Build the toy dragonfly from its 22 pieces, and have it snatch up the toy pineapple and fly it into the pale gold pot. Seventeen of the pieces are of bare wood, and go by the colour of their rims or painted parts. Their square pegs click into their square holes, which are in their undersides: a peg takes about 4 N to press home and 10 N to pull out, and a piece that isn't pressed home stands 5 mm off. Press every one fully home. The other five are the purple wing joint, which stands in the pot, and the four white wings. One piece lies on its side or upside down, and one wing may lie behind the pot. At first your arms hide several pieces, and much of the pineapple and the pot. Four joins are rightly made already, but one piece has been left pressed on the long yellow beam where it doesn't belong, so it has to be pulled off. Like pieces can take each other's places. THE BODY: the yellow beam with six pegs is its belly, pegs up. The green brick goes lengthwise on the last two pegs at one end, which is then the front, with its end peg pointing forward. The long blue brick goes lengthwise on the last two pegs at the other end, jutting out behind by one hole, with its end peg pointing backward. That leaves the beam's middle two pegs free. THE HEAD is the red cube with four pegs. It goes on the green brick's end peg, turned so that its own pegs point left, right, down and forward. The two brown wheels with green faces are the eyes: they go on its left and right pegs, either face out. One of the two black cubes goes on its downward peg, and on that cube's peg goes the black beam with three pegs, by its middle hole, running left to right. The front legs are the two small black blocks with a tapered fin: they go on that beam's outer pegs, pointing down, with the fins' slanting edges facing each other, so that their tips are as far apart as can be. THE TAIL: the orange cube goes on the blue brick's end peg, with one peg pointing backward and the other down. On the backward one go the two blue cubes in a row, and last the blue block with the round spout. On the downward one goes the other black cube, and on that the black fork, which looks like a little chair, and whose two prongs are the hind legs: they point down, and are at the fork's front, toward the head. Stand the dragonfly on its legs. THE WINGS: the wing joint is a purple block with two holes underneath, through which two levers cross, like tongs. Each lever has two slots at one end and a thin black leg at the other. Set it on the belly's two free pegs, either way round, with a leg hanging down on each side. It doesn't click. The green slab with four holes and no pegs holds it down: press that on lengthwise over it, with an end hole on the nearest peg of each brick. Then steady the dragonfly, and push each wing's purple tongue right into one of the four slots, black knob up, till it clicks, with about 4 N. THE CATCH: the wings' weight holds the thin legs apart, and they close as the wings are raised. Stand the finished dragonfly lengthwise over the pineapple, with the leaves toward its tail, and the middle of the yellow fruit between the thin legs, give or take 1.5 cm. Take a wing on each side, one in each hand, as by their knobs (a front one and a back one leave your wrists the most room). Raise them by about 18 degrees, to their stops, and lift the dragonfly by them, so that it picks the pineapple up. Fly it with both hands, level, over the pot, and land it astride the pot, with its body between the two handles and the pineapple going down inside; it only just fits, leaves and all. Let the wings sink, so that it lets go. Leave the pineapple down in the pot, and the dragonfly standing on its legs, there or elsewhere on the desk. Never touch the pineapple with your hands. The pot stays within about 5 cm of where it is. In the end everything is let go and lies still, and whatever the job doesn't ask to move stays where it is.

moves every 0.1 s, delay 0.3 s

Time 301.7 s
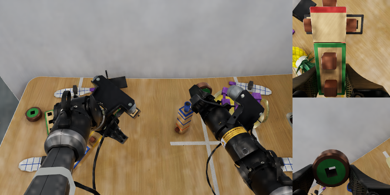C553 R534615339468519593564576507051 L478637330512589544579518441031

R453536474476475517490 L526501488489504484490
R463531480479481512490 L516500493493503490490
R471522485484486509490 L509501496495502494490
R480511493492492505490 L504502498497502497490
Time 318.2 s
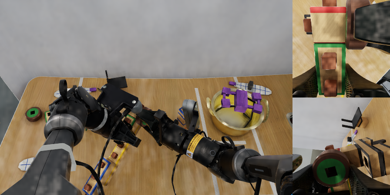C553 R500630330424520562525597499052 L491640323540589521577480439031

L498501502
L499501502
L499501502
L499501501
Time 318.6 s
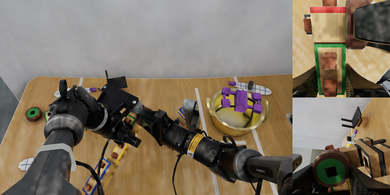C553 R500630330424520561525597499052 L491640323540589521576480438031

L499501501
L499501502
L498501502
L499501502
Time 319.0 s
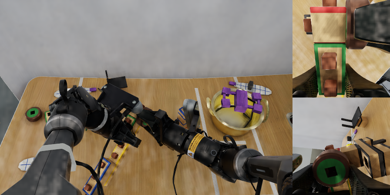C553 R500630329424520561525597499052 L491640323540589521576480438031

L499501502
L499501501
L499501501
L499501501
L499501502
L499500501
R500499500 L500500500
R500499500500500500514
R500499500500500500509
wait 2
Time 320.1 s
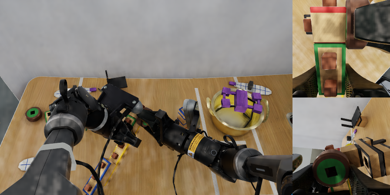C553 R500630330423520561524597499053 L491640323540589520576480439031

hold
hold
hold
R503499498
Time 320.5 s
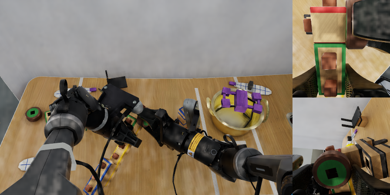C553 R500630330423520561524597498060 L491640322541589520576479439031

R506498496
R513497491501500500500
R518497487
R523492485502501499500 L499501504500500502490
R525487485505502497500 L499501508500499504490
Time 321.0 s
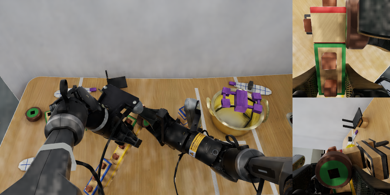C553 R502629329424520562525597500060 L491640322541589520576479439031

R531482495511506491500 L500503518500497507490
R535479504516509486500 L500504528500495510490
R545480520518516479500 L505503540503492512490
R553480532519522475500 L510501548505491513490
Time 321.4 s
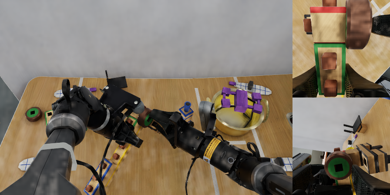C553 R510625326426518565528596505060 L492641323539590520577480439031

R557492540513526475500 L515501547508492510490
R559503542507527477500 L518502543509493507490
R550516536499524485500 L514506531507495504490
R541526529494520492500 L510509522506497503490
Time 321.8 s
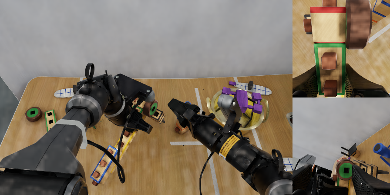C553 R524618332442518580550585517060 L495642334526594523583491445031

R525529518492513500500 L504510514504498502490
R513526511493508504500 L501510510503499501490
R505517505495504504500 L500509506
R500510501497502503500 L499507504
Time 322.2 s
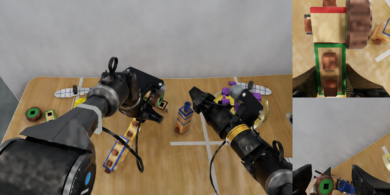C553 R539622343467525591567575503060 L499645342520593530586498449031

R498505500 L499504504
R498505499 L500502504
R499505499 L500501504
R499506499 L500501504
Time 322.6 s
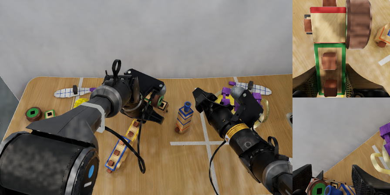C553 R542626345471528592565576497060 L499647343519593531586499449031

R499504499 L500501504
R499502500 L500500503
L500500502
hold
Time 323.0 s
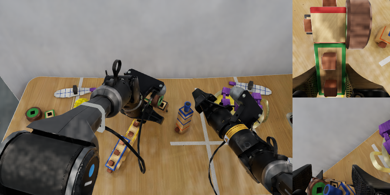C553 R542627345472529591564576496060 L500648343519593531586499449031

hold
hold
hold
L499501501
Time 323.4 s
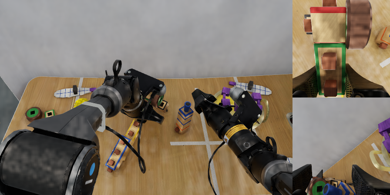C553 R541628345471529591564577495060 L500648344519593532586500450031

L499503502
L499504502
L499505501
L499505500
L499505499
L499503499
L499502499
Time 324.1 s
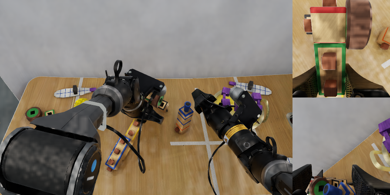C553 R541628345471529591564577495060 L500649344519593532586500449031

hold
hold
hold
hold
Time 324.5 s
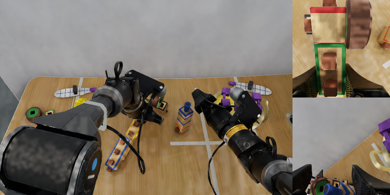C553 R541628345471529591564577495060 L500650344519593532586501449031

hold
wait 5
L500500499500500500520
L500500499500500500520
L500500499500500500513
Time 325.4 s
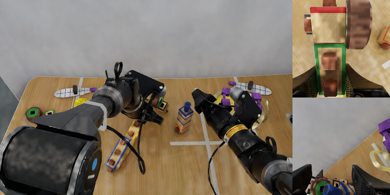C553 R541628345471529591564577495060 L500650344519593532586500449031

hold
hold
hold
R505499502499504502500 L500496498
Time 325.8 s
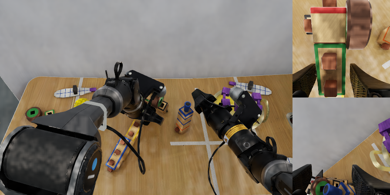C553 R541628345471529591564577495060 L500650344519593532586500449049

R511497505498508503500 L499493497
R521497508494516507500 L497485495
R530496510490523510500 L496480491
R530495506486528517500 L494469493500498499500
R528497501482530523500 L492460497502496498500
R514502491479528529500 L488457511502489497540
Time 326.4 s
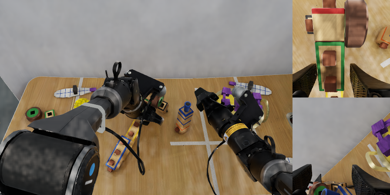C553 R544628346479532592559579486060 L499648343519592533586500449049

R501506484477525532500 L485459522502484497540
R489512479476521535500 L477470539501474496531
R484516477475519536500 L471481551499468497512
R484522478476519536500 L465504559496463498500
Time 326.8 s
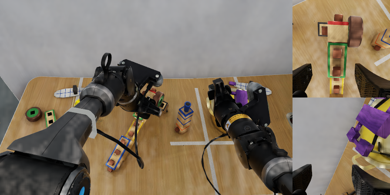C553 R551628346497547588530584456060 L497636344520591536589498455074

R484526480477519535500 L462521561494462499500
R485527484478520535500 L465534552494467501500
R487528486479521535500 L469539544493472502500
R485523490481522537500 L477535530494481503500
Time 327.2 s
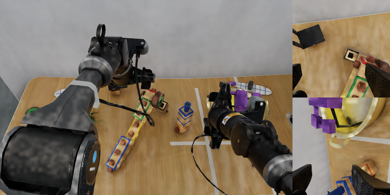C553 R546634339493568573485572432060 L489630362510590542599494488095

R482519493482522537500 L483529520495487504500
R481514496484521536500 L490516509497493503500
R481510498486520535500 L494507504498497502500
R484505500490516529500 L497501502
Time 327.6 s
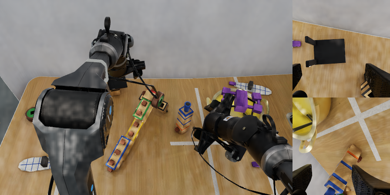C553 R542643336481577561444543429060 L480643376497593536598496518095

R487502501493512523500 L497500501
R490500500495507515500 L497501500
R493499499497503509500 L497501500
R495499498498501505500 L498501500
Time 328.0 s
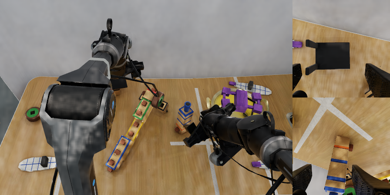C553 R538646337468576557420511441060 L479646377494594535598498521095

R496499497498500504500
R496500497498500504500
R496500497498500504500
R497500498
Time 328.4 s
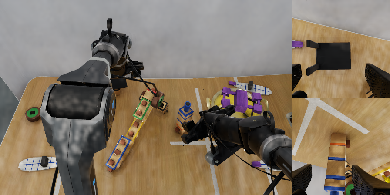C553 R537646337466574557417504445060 L479646377494594534598499521095

R498500499
hold
hold
hold
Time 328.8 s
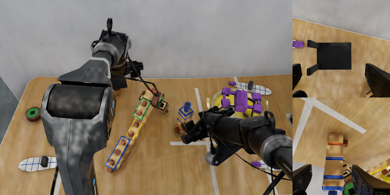C553 R536646336463574556417501445060 L479646377493594534598499522095

hold
R498504503500500500495 L499504503501499500495
R495508506500500500495 L498509506501499500495
R492513511 L498516509
R492516514 L497520512
R493516515502499497500 L498520512
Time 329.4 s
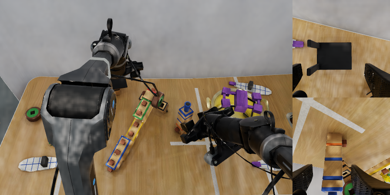C553 R536646337462574556416498446057 L478647377493594533598499522092

R494515515502499497500 L498518511
R496511512502500497500 L499512509
R498507510502500498500 L499508508
R500502508 L499504506
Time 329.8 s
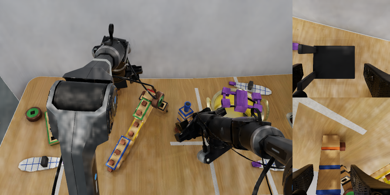C553 R532652340461574555416497445056 L478653380493594533597500523091

R500500506502499498500 L499501505
R500499504502499498500 L499499504
R500499503502499498500 L500498504
R500499503 L500498504
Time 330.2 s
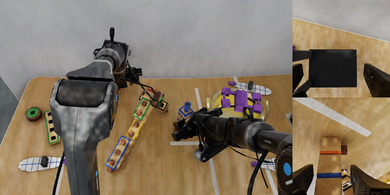C553 R531655342462574555416497446056 L477657381493594533597500523091

L500499503
R501499501500499498463 L500500502501500500462
R501499501500500498463 L500500501501500500462
R501499501500500499478 L500501500500500500477
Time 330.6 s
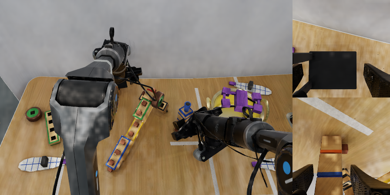C553 R531655343462574556416498445056 L477657382493594534597499523091

R501500500500500499488 L500501499500500500489
R501500500500500499488 L500501499500500500489
R501500500500500500488 L500500499500500500489
hold
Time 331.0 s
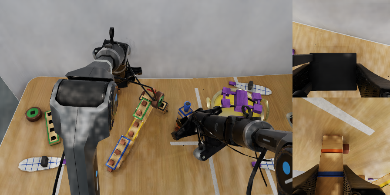C553 R531654343463574556416499445031 L477656382493593535597499522065

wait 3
R499497500 L500497499
R499494501 L501494500
R499488501 L501488500
R499482501 L501483499
R500476499500501505490 L499471499503498500490
R500474497499502509490 L496461499507496500490
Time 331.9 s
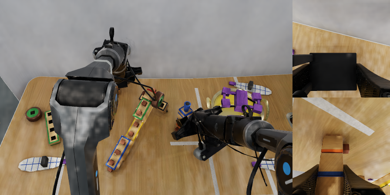C553 R531654343463575555417499445031 L477656382493593535597499523065

R498470491498504519490 L492451498516492500490
R497467487497506527490 L487447495523488500490
R496460487500507533490 L491444490531487495490
R495456487503507536490 L496441488538489491490
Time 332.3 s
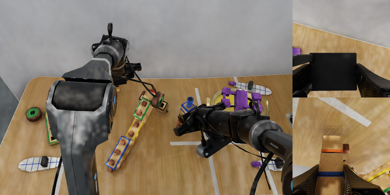C553 R532648343461574555416495447031 L476649382492592538597498525065

R496458491505506532490 L511443480539495484490
R497462495507505526490 L523446474539500480490
R497474497506503516490 L538456463533507475490
R497484498504501509490 L548464454528512471490
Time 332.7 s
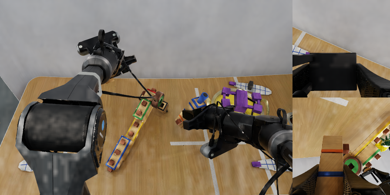C553 R533637339445558560417468454031 L473634377489576564592483536065

R497490499502500505490 L555475445520517470490
R497493499502500504490 L557483440514519470490
R497493499501500504490 L558492436507521472490
R497493499501500504490 L557499434502522473490
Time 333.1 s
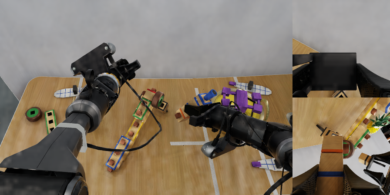C553 R533631339439547564421458456031 L484622363511550586583448520065

R497494499501500503490 L551504440499520477490
R498497500 L546508446497519481490
L535507464498514487490
L528507478498510491490
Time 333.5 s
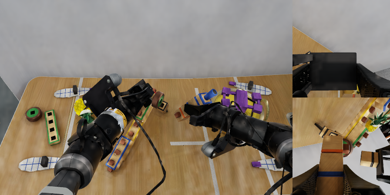C553 R533629338438545564422457455031 L501622341543536583565424500065

L518503493500505496490
L511501502
L506501505
L504501505
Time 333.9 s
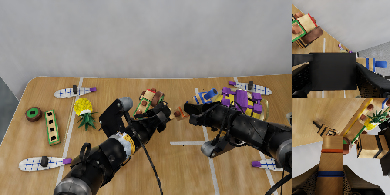C553 R532629338438544565422456455031 L513625329560532573552415494065

L502500504
L501500503
L500499503
L500500503
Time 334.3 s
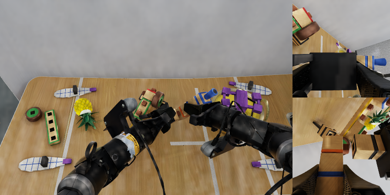C553 R532629338438544565422456455031 L515626329561531573551414494065

L500500503
L500499502
L501498502
L500498502
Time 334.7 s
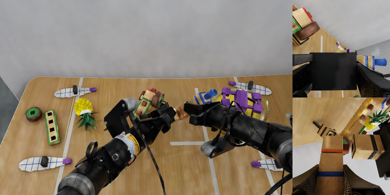C553 R532629338438544565422456455031 L515626329561531573551414494065

L500498502
hold
hold
hold
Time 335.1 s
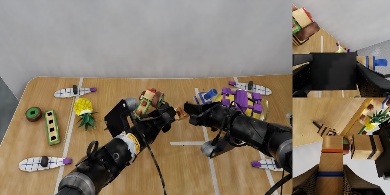C553 R532629338438544565422456455031 L515626329561531573552415494065

hold
L501500501
hold
L502500502
L503501502
L504502502
